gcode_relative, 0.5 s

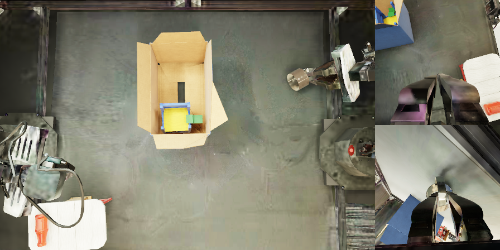R 212 -346 40, 18 62 -77, -74 -43 -52, 10. L -44 234 259, -7 -47 -88, -98 17 -1, 0. Camera -11 -10 848, 10 1 -99, 1 -100 -1

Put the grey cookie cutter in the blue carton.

T1 G91 G1 X0.4 Y0.1 Z2.1 A0.2 B-0.3 C0.4 S0.0
